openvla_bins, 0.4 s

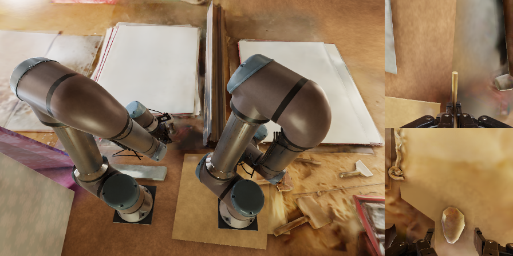R 184 161 1116, -31 48 82, -6 85 -52, 58. L -123 66 1097, 38 47 80, -4 -86 52, 6. Camera 1082, 0 -52 -85

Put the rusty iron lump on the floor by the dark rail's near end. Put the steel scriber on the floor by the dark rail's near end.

180 99 107 128 128 128 170 187 147 120 128 128 128 0
